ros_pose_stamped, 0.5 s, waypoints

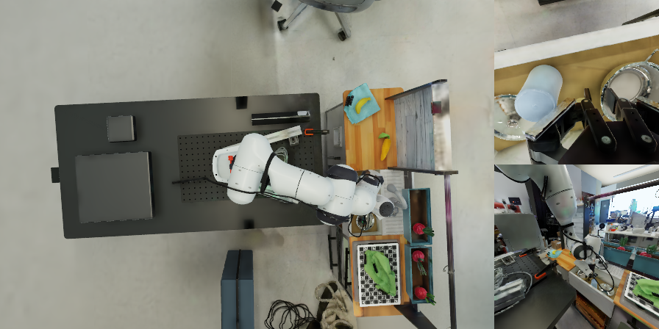R 566 -164 -61, -4 8 -100, 15 99 7, 26. Camera 12 62 2009, -1 -3 -100, 100 -1 -1
pose: {position: {x: 0.5664, y: -0.1638, z: -0.0615}, orientation: {x: -0.074, y: -0.996, z: -0.039, w: 0.024}}
gripper: {position: 0.0257}

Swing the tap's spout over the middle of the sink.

pose: {position: {x: 0.5677, y: -0.1638, z: 0.0359}, orientation: {x: -0.096, y: -0.995, z: -0.028, w: -0.014}}
gripper: {position: 0.0254}
